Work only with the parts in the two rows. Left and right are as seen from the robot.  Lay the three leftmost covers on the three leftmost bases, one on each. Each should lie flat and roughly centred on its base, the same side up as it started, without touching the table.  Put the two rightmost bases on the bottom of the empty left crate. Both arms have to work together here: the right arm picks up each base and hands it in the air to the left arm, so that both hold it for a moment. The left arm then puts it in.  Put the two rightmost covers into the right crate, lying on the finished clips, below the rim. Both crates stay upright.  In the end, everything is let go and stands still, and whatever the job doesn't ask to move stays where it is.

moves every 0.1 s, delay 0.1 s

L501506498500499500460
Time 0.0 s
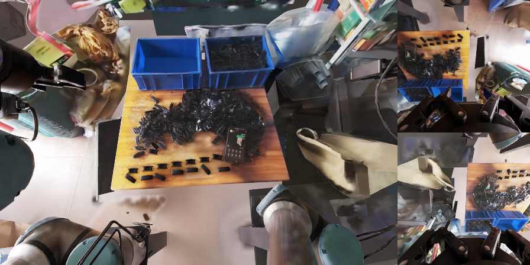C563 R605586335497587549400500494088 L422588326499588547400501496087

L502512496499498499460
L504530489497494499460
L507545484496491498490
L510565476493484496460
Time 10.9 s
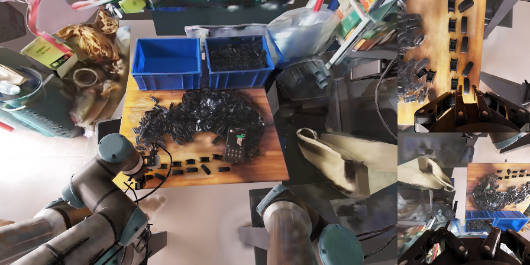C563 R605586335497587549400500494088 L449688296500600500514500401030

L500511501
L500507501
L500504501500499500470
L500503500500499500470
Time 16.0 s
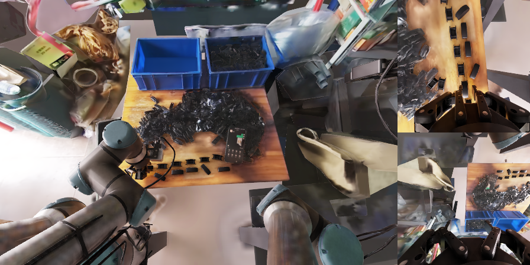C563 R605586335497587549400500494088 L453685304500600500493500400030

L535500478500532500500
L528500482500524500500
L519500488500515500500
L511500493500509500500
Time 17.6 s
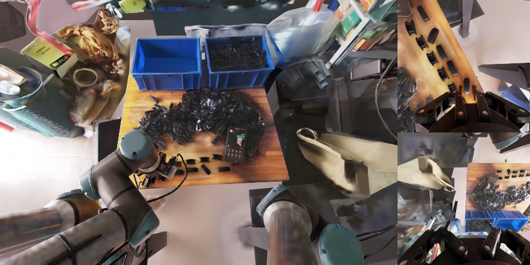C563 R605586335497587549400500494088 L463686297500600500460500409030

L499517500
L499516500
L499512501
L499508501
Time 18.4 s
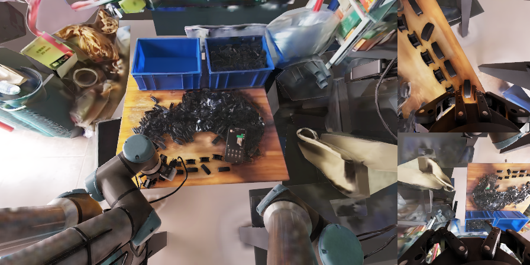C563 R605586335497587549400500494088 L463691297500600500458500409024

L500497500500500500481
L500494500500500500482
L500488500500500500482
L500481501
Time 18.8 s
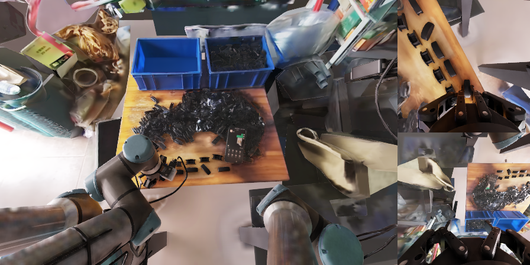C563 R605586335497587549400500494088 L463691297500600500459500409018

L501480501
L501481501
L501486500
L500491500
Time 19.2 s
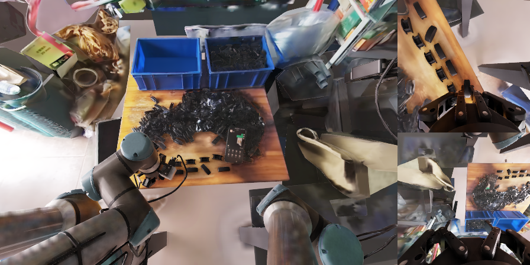C563 R605586335497587549400500494088 L463687297500600500459500409018

L500495500
L501497500
L501498500
L501498501
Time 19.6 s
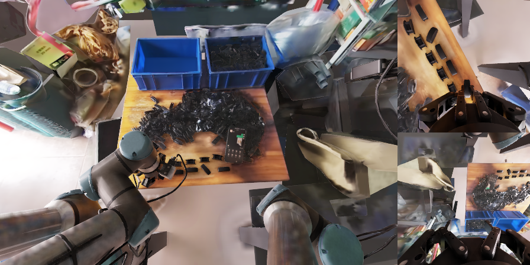C563 R605586335497587549400500494088 L463686297500600500459500409018

L501498501
hold
hold
hold
hold
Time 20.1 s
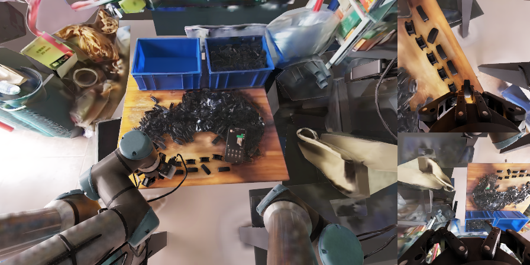C563 R605586335497587549400500494088 L463685298500600500459500409018

hold
L501500507499493500490
L502500514499485500490
L503500526499470500490
L504500535500457500490
L504504533500460500490
L503508528500467500490
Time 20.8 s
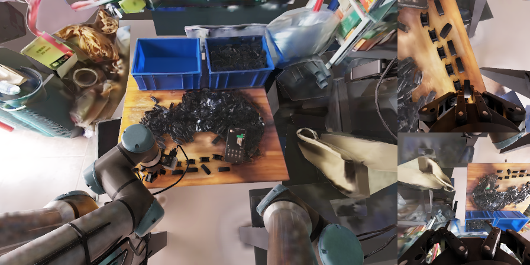C563 R605586335497587549400500494088 L464685303500600500478500402018

L502510519500478500490
L501511511500487500490
L500508506500493500514
L500506503500497500512
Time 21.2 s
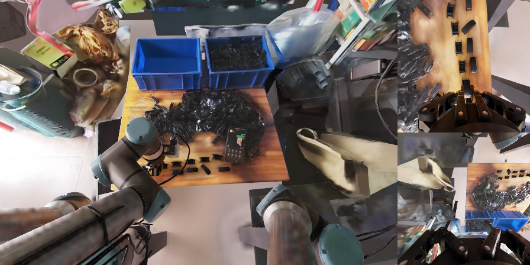C563 R605586335497587549400500494088 L464687308500600500500500400018

L500503501500498500512
L500502501500499500512
L500501500500499500510
hold
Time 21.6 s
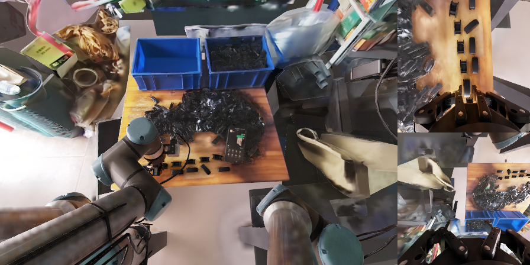C563 R605586335497587549400500494088 L465688308500600500502500400030

hold
hold
R495506498500499500460 L499497500
R491511496499497499460 L499492500
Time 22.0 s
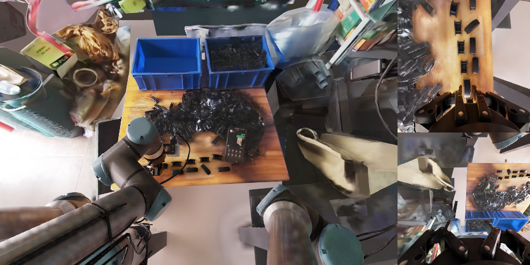C563 R605586335497587549400500494088 L465688309500600500503500400030

R477527491498492498460 L499482500500500497500
R466541487497487496490 L500471500500500494500
R451559481495478494460 L498457505500500487508
R440573477493471492464 L496445510501500480508
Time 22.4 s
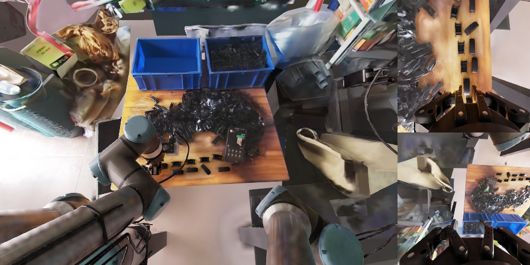C563 R600592333495588548401501488059 L464684308502600500503500400030

R432582473491463490478 L490439519501500473508
R428588471490458488483 L485437527501500468508
R426591469489453487486 L481437533502500466500
R425592468488450486494 L479438537502500466500
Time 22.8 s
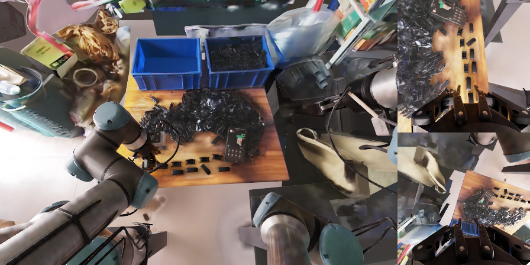C563 R585610327490591540408507461033 L462671312522598499503499400038

R425592468487448485500 L479443536502499471500
R425593468487447485500 L480449533502499475500
R425593467487447485500 L484460526501499482500
R425593467487447485500 L487470520501500488500
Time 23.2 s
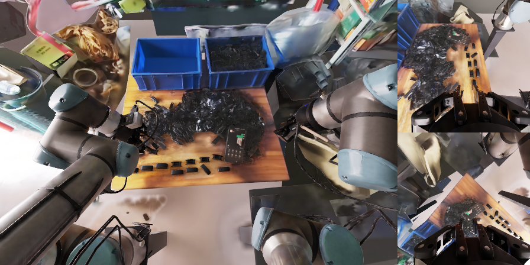C563 R567632320487596525434510426031 L458658320546589501504499400038

R425593467488449486500 L492480513501500493500
R425593467488451486500 L495488508501500496500
R431590469490456488500 L498493504
R437587472491461489500 L499496502
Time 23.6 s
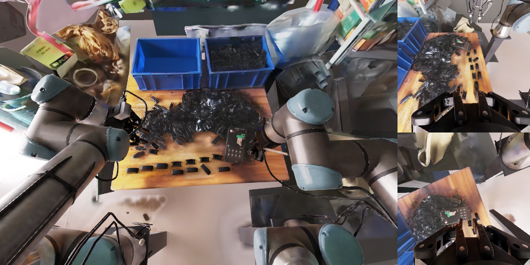C563 R549654313492599510472507404031 L455652324552585502504500400038

R450578477493469491500 L500498501
R461570481494476493500
R473554487496483495500
R482541491497488497500
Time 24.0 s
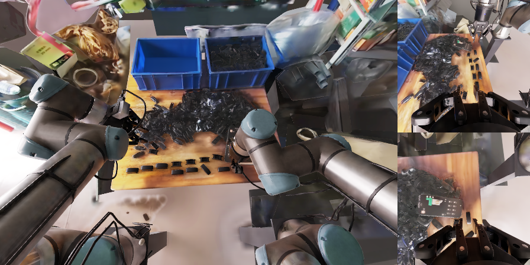C563 R536673307498600502500502400031 L455652324553585502504500400038

R490527494498493498500
R495516496499496499500
R498509498
R499505499
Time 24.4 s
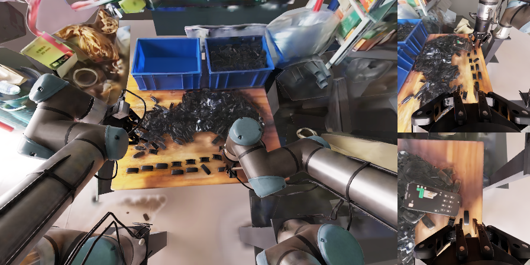C563 R533681305500600500508500400031 L455652324553585502504500400038

R499502499
hold
hold
hold
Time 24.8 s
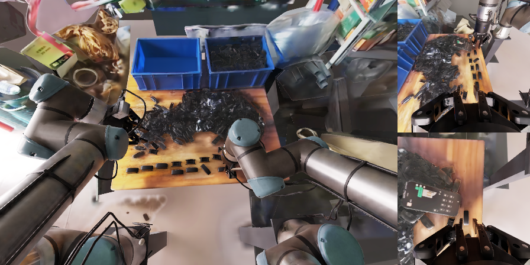C563 R532682305500600500508500400031 L455652324553585502504500400038

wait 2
R501505501
R502511502
R502517502
R502522503500499500500
R502523502
R501522502
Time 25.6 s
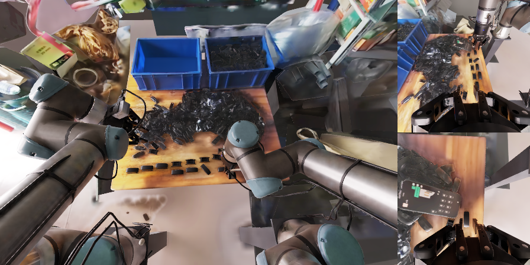C563 R533685305500600500508500400031 L455652324553585502504500400038

R501519501
R501516501
R501511500
R501507500
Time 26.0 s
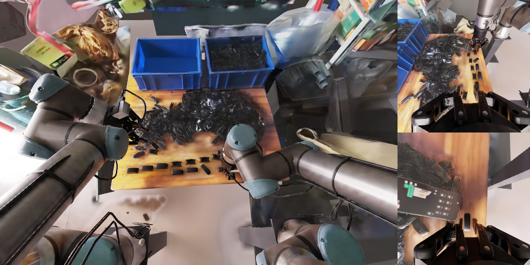C563 R533690305500600500509500400031 L455652324553585502504500400038

R501504500500500500470
R500502500500500500470
R500501501500500500470
hold
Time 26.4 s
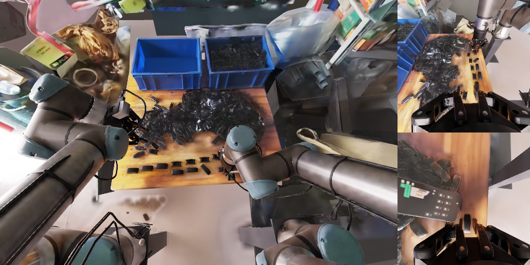C563 R533691305500600500509500400027 L455652324553585502504500400038

R500496501500500500477
R500492500500500500482
R500482500500500500482
R500473501500500500482
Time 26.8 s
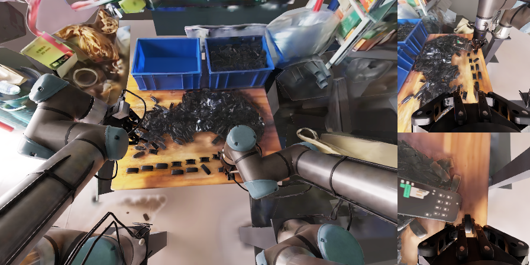C563 R533691305500600500509500400018 L455652324553585502504500400038

R500472501
R500473501
R500480501
R500487501
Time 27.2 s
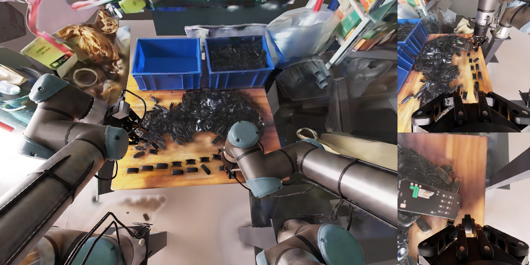C563 R533685305500600499509499400018 L455652324553585502504500400038

R500492501
R499495501
R499497501
R499498501
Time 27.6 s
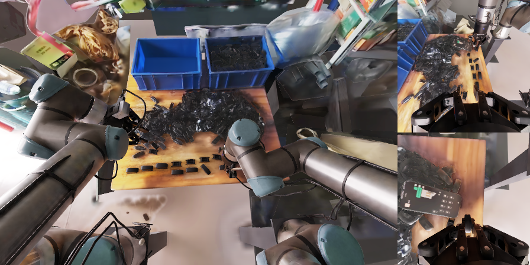C563 R533683305500600499509499400018 L455652324553585502504500400038

hold
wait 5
R501494503
R502489506
R504474519
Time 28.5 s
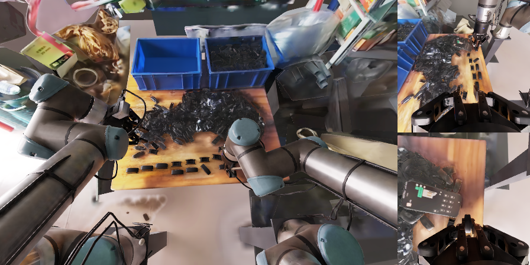C563 R533682306500600500509500400018 L455652324553585502504500400038

R506462531
R510456553
R513453572
R517459589
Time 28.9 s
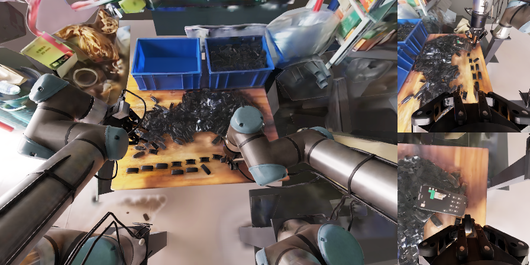C563 R534675313500600500509500400018 L455652324553585502504500400038

R519465600
R521471606
R521474609
R522476611
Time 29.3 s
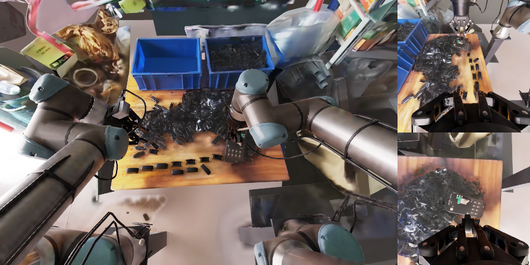C563 R537665335500600500509500400018 L455652324553585502504500400038

R522477612
R522478612
R522478612
R522479612
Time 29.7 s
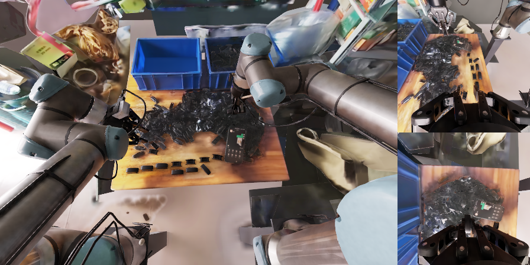C563 R542659362500600500509500400018 L455652324553585502504500400038

R522479613
R522482613
R522484613
R522488613
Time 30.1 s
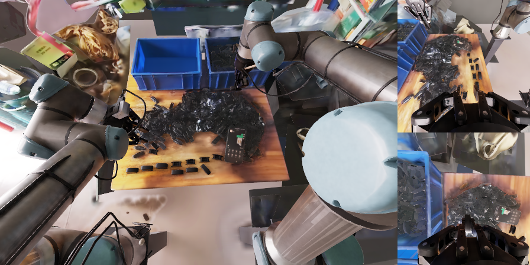C563 R546654390500600500509500400018 L455652324553585502504500400038

R522492613
R521496608
R520500603
R517510588
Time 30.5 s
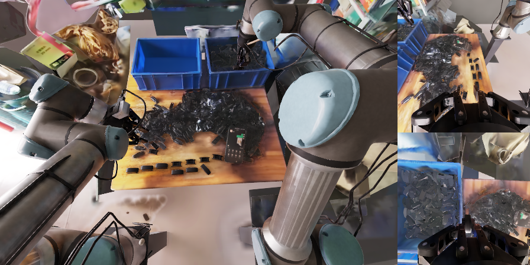C563 R551651417500600500509500400018 L455652324553585502504500400038

R515518574
R511534552
R508546534
R505549519
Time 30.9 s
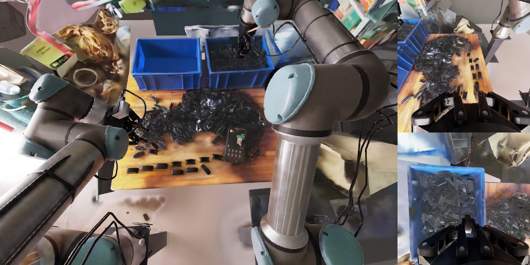C563 R554654436500600500509500400018 L455652324553585502504500400038

R503547511
R502538505
R502532502
R501522500500500500514
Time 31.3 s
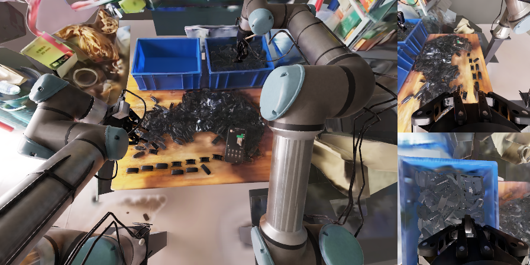C563 R555665439500600500509500400018 L455652324553585502504500400038

R501514500500500500512
R501509500500500500512
R501506500499500500512
R501505499499500500512
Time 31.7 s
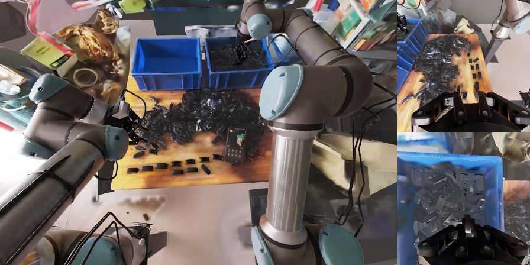C563 R555668439500600500509500400025 L455652324553585502504500400038

R501504499
R501502500
hold
hold
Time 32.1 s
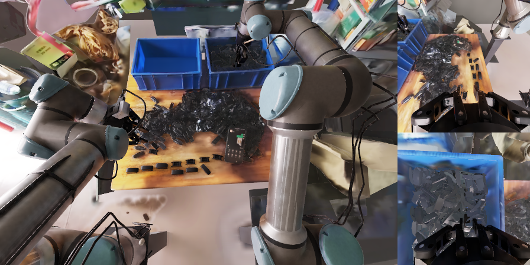C563 R555669439500600500509500400030 L455652324553585502504500400038

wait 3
R500494500
R500488500
R500474500500501500500
R500461500501503500500
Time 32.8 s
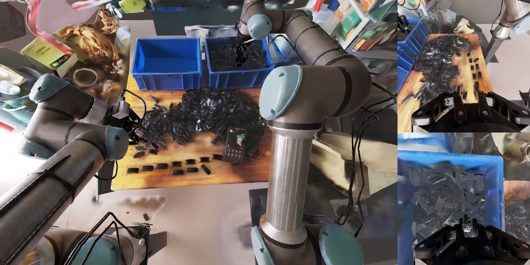C563 R555669439500600499509499400030 L455652324553585502504500400038

R498449495501505500500
R496441489501507500500
R490451471501509500500
R484461454501511500500
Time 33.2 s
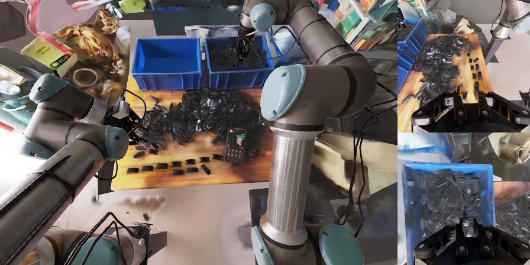C563 R555659438500600499506499400030 L455652324553585502504500400038

R476476430500514500500
R471488412500516500500
R467497399500519500500
R464503391500520500500
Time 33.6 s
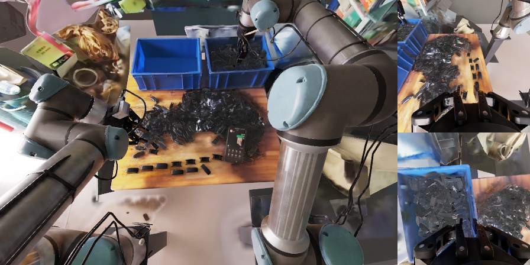C563 R550652424500600499495499400030 L455652324553585502504500400038

R463509387501522500500
R463514386501523500500
R463518385501524500500
R464520385500525500500
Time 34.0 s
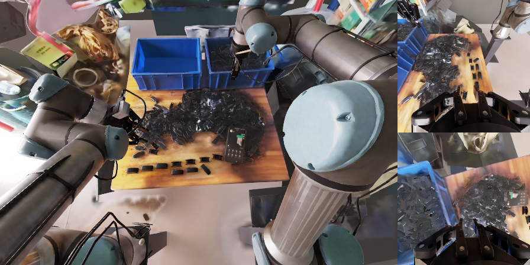C563 R542653398500600500477500403030 L455652324553585502504500400038

R464522385500525500500
R464523386500525500500
R464523386500525500500
R464524386500524500500
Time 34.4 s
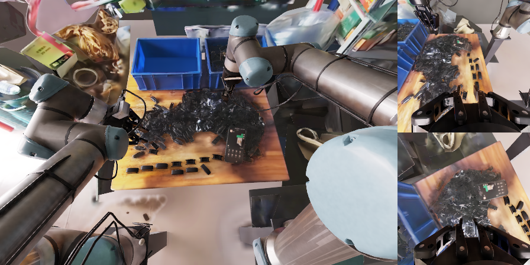C563 R533659371500600499457500410030 L455652324553585502504500400038

R464524386500524500500
R464524386501523500500
R464527387501522500500
R465530389501521500500
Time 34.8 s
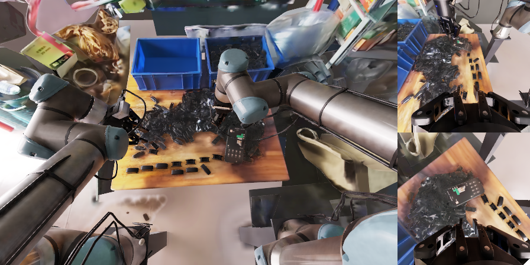C563 R525664343500600499440500420030 L455652324553585502504500400038

R469538399500518500500
R472545409500516500500
R478547426500513500500
R482547440500510500500
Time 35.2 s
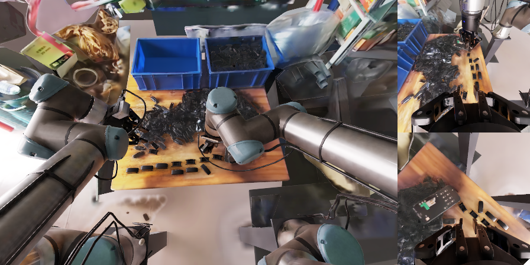C563 R517673319500600500428500430030 L455652324553585502504500400038

R487538457500507500500
R491531469500505500500
R495520480500503500500
R497512488
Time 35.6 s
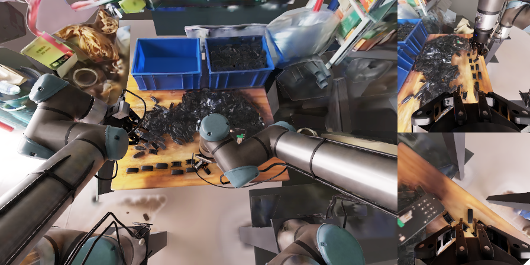C563 R514683307500600500424500435030 L455652324553585502504500400038

R499507493
R499503496
R500502498
hold
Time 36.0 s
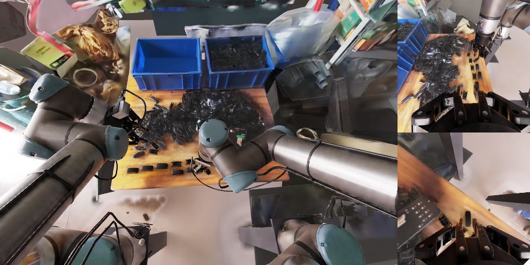C563 R513685305500600500423500436030 L455652324553585502504500400038

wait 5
R498503501500499500500
R497507501500498500500
R496511501
R496515501
R497515501
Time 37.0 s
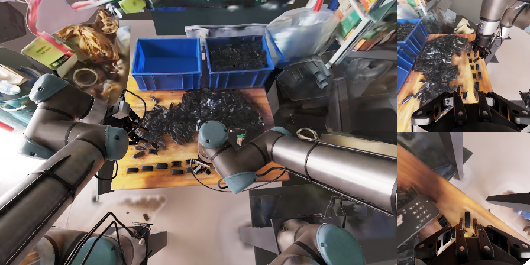C563 R513686305500600500423500436030 L455652324553585502504500400038

R498514500
R499512500
R500511500
R500508500
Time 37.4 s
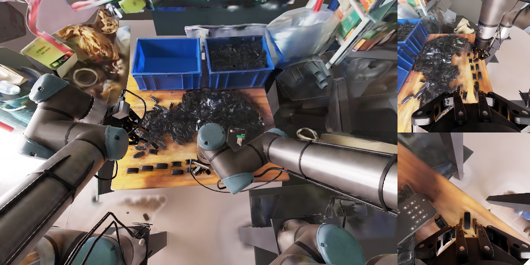C563 R512690305500600500424500435030 L455652324553585502504500400038

R500505500
R500503500500499500470
R500502500500499500470
R500501500500499500470
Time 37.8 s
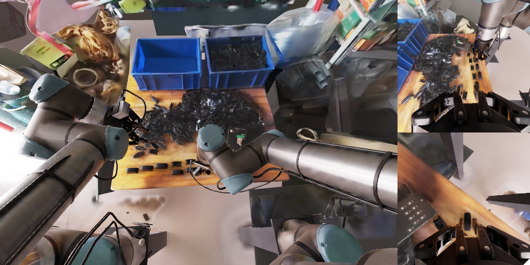C563 R512691305500600500424500435030 L455652324553585502504500400038

hold
R500496500500500500477
R500493500500500500482
R500483500500500500482
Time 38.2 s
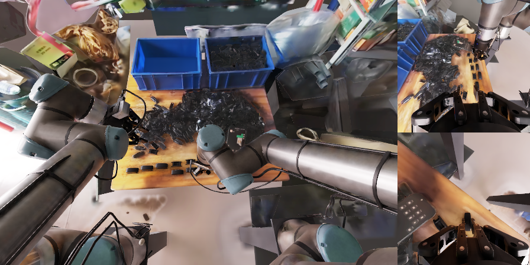C563 R512691305500600500424500434018 L455652324553585502504500400038

R500473501500500500482
R499471501
R499473501
R500480501
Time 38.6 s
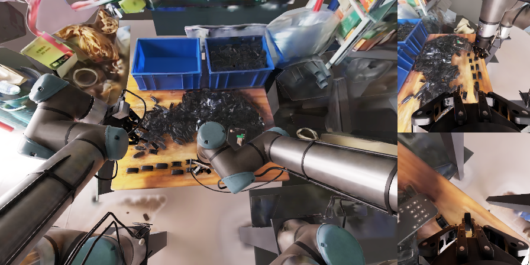C563 R512687305500600499425500434018 L455652324553585502504500400038

R500487501
R500492501
R500495501
R499497501
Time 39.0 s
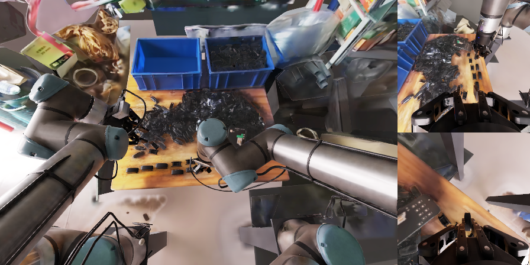C563 R512683305500600499425500434018 L455652324553585502504500400038

R499498501
hold
hold
hold
